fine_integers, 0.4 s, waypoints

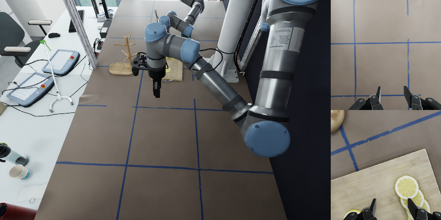R 430 -74 49, -1 0 -100, -36 -93 0, 72. L 436 547 344, 0 0 -100, -2 -100 0, 56. Camera 379 1117 999, 2 -58 -82, -100 -4 0
42976,-7387,4867,30870,-5687,-85,7224,43566,54742,34447,-31373,270,-1,5551

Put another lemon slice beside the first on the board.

44050,-11761,4765,31394,1570,-110,7228,43589,54729,34449,-31370,271,4,5583
